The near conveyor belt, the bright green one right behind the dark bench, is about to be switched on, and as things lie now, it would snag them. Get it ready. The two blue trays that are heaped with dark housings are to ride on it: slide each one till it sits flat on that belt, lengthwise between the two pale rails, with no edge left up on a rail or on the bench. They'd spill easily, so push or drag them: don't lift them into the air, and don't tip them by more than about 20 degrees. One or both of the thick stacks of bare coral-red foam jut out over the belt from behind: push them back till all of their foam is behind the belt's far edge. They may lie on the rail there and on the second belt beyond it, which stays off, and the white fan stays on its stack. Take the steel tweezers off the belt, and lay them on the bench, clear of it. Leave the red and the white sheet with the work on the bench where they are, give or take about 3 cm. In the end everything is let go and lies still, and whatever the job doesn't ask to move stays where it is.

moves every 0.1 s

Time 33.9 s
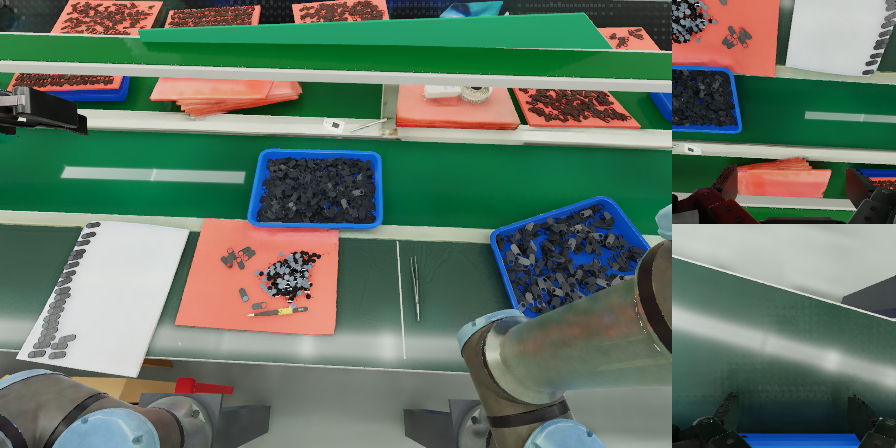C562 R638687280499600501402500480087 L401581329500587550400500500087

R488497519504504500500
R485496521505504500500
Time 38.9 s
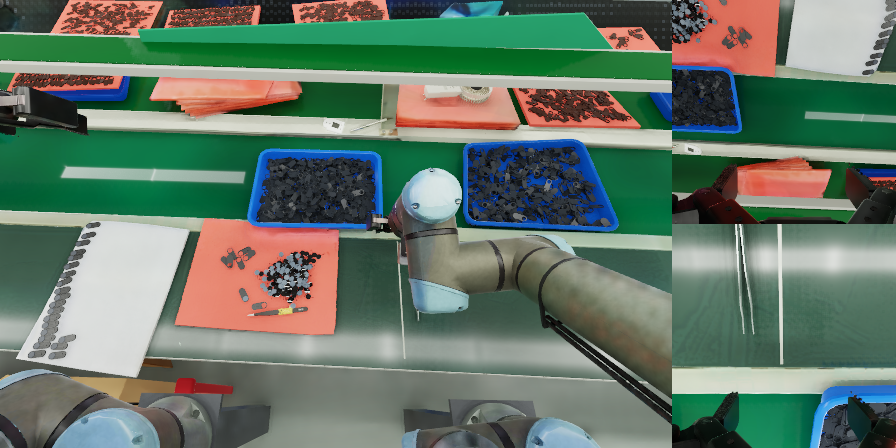C562 R524671335502595531400500506087 L401581329500587550400500500087

R425499500
R425499500
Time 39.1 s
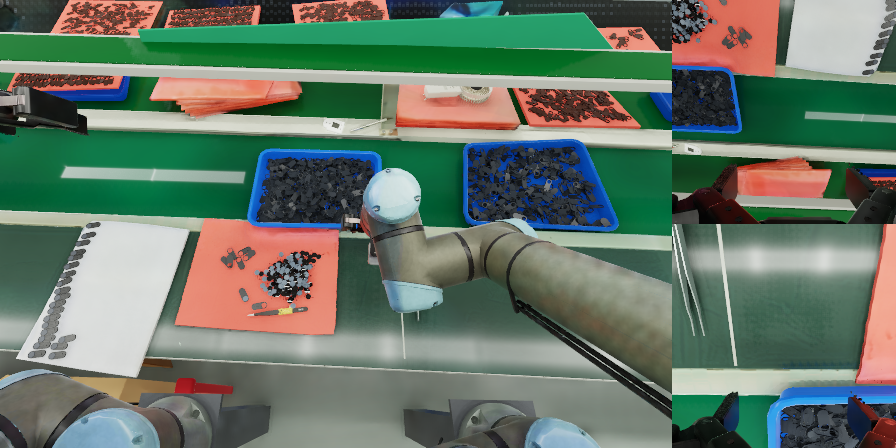C562 R511671335502595531400500506087 L401581329500587550400500500087

R428502500
R431506500
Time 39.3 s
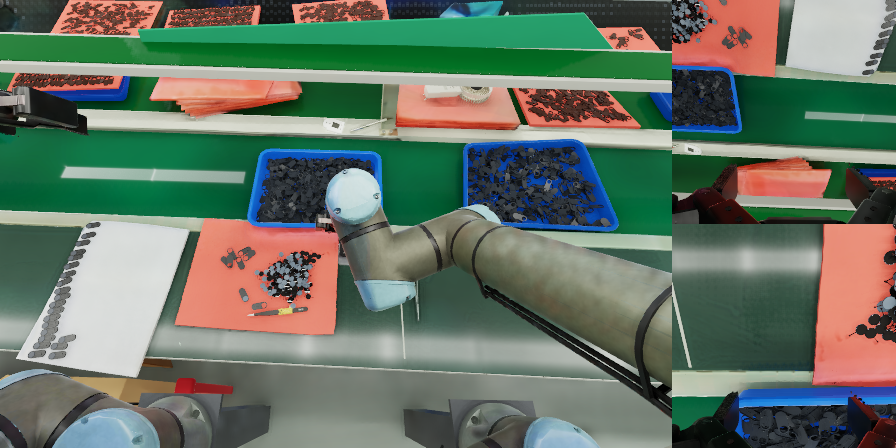C562 R498671335502595531400500506087 L401581329500587550400500500087

R442511502
R449515503
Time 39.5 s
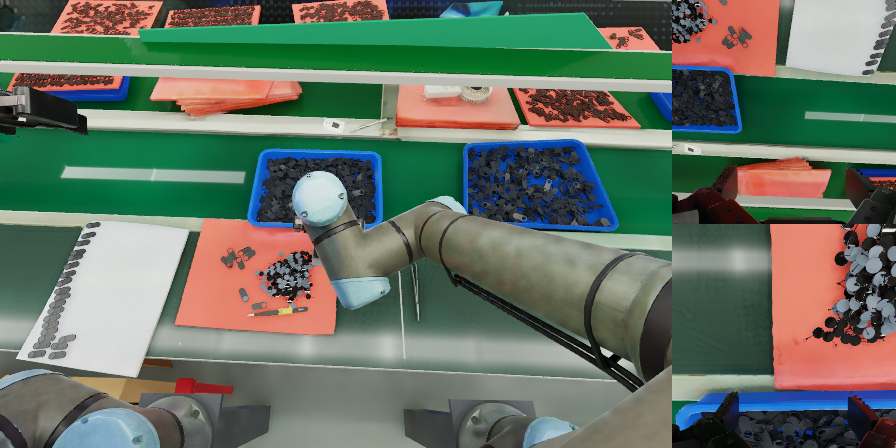C562 R488673335502595531400500506087 L401581329500587550400500500087

R466515504
R475512503
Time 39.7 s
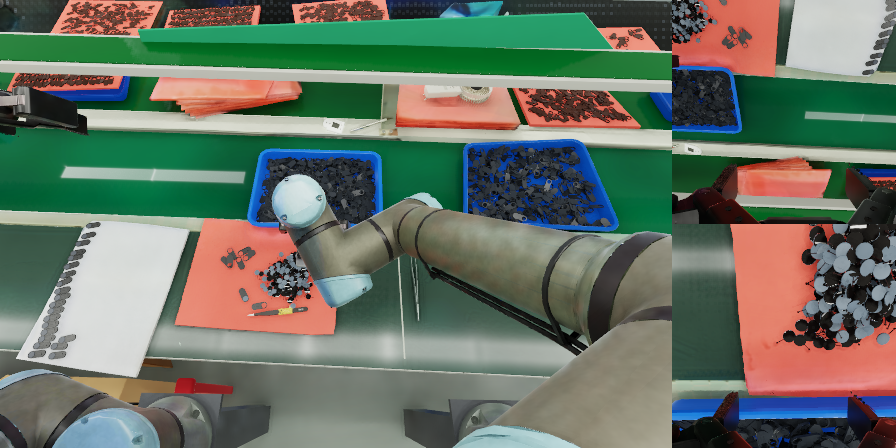C562 R481676336502595531400500506087 L401581329500587550400500500087

R489506502
R494502501
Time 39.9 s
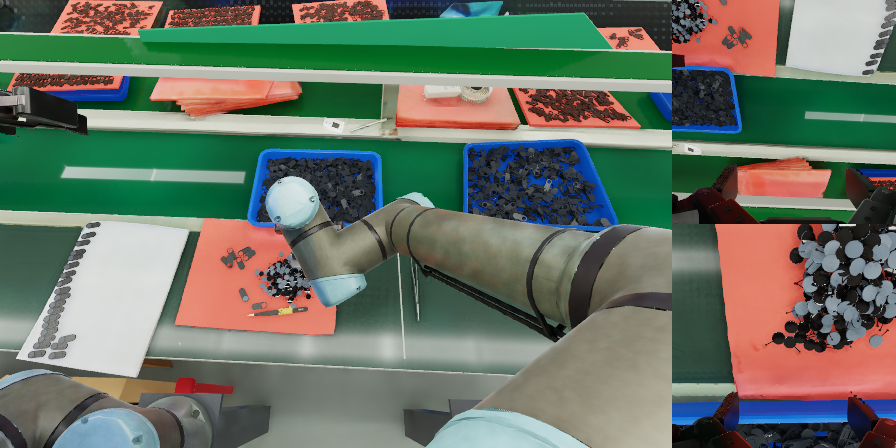C562 R479677336502595531400500506087 L401581329500587550400500500087

hold
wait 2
R500509501
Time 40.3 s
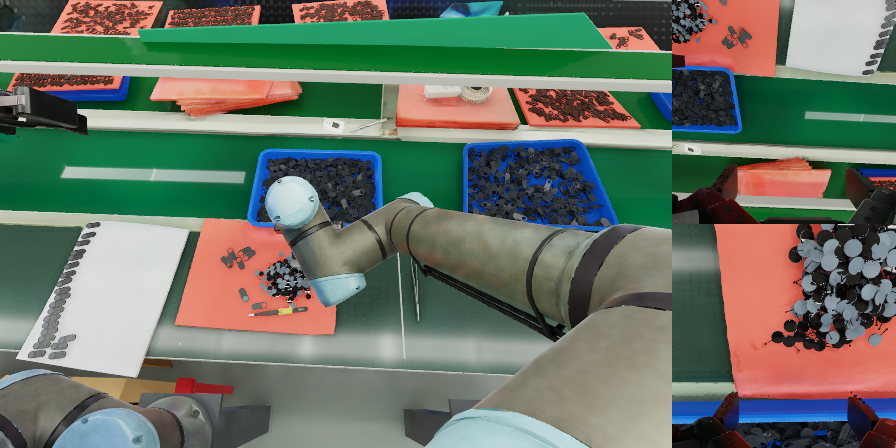C562 R479677336502595531400500506087 L401581329500587550400500500087

R500518501
R500526501
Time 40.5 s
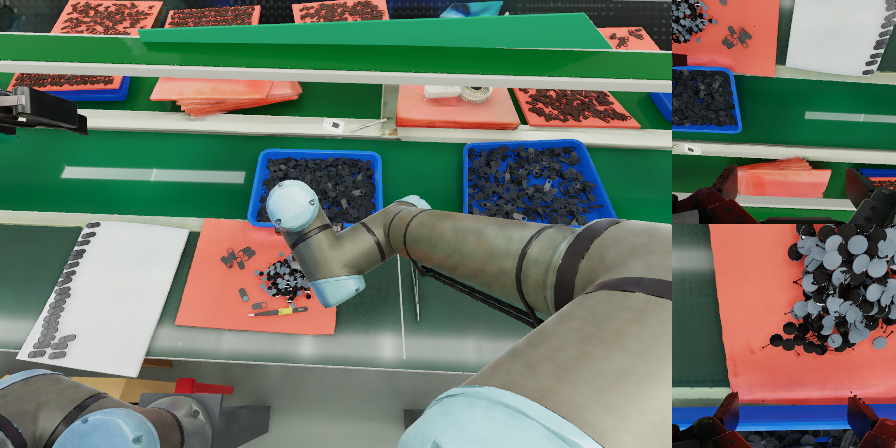C562 R479681337502595531400500506087 L401581329500587550400500500087

R501526502
R501517505
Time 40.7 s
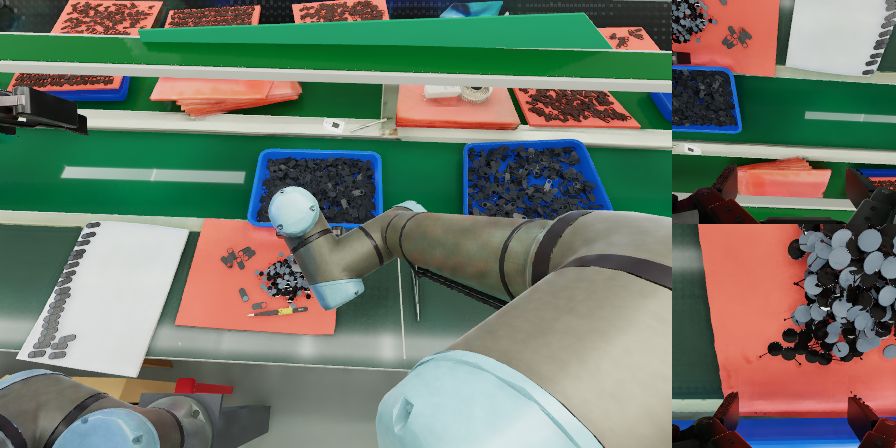C562 R479685337502595531400500506087 L401581329500587550400500500087

R501508509
R501500511
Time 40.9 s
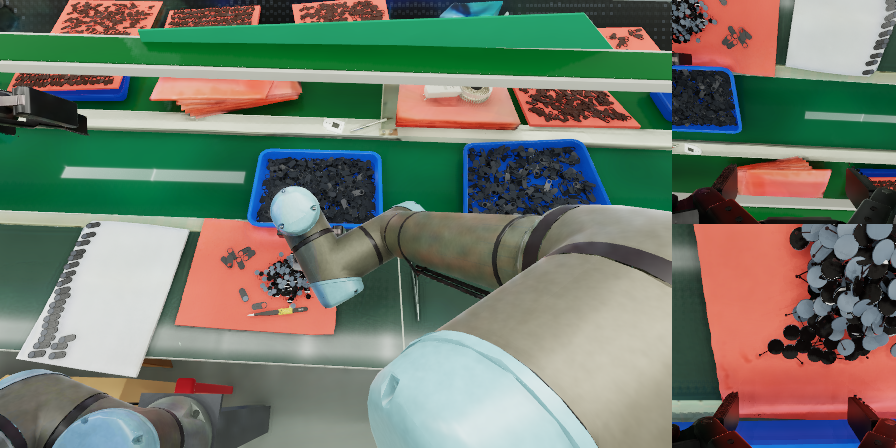C562 R479686339502595531400500506087 L401581329500587550400500500087

R501500512
R501500511
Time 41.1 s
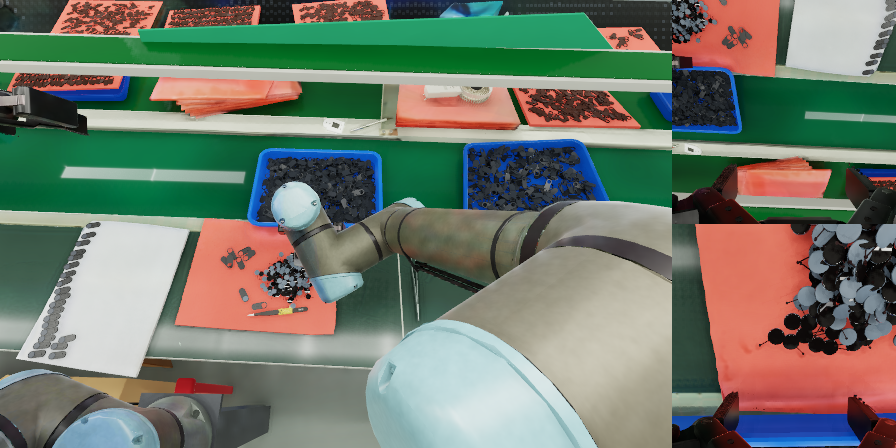C562 R479686341502595531400500506087 L401581329500587550400500500087

R501500511
R501500507
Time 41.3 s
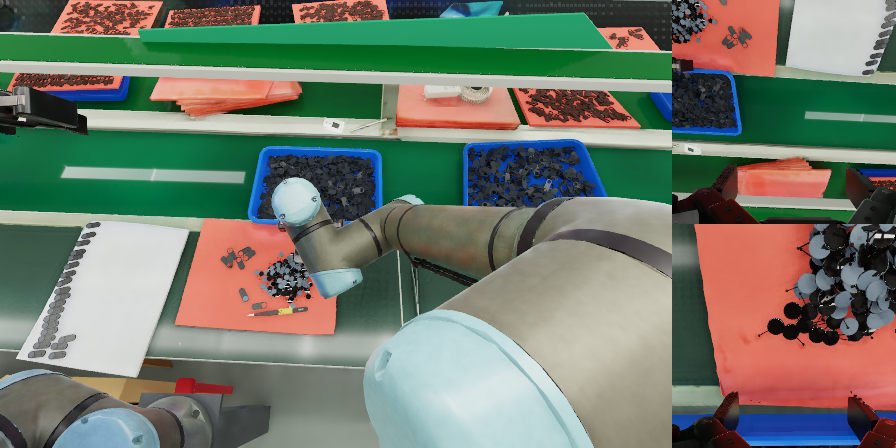C562 R480686342502595531400500506087 L401581329500587550400500500087

R501500503
R500500501
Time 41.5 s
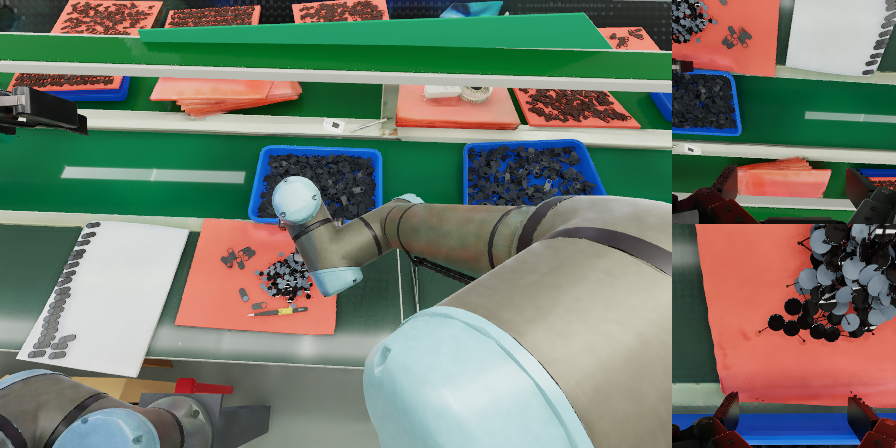C562 R480686343502595531400500506087 L401581329500587550400500500087

hold
R500500507
R501499512
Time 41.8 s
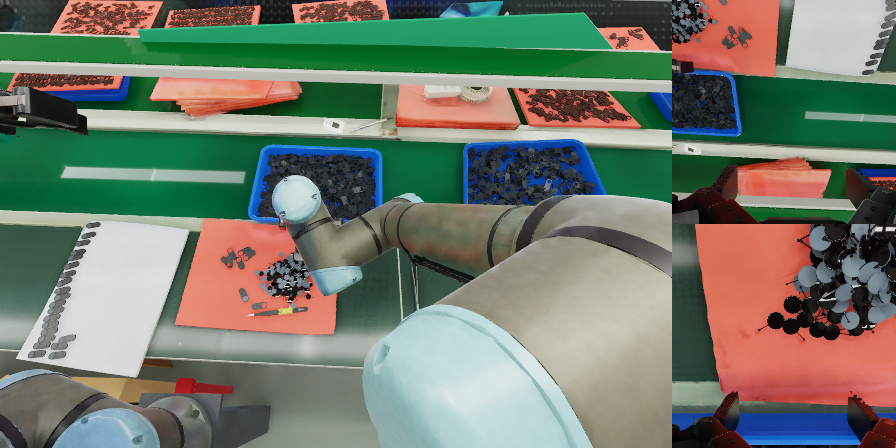C562 R480686344502595531400500506087 L401581329500587550400500500087

R501499517
R501498517
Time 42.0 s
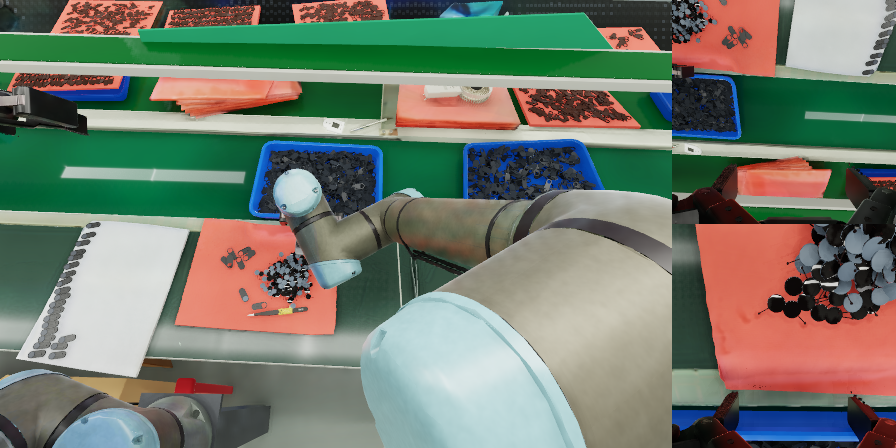C562 R480686347502595531400500506087 L401581329500587550400500500087

R501497517
R501496515
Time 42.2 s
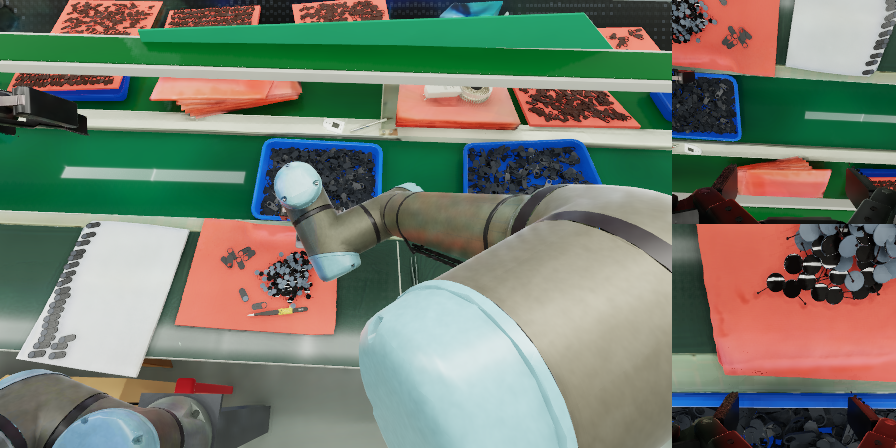C562 R480685350502595531400500506087 L401581329500587550400500500087

R501497508
R500499503
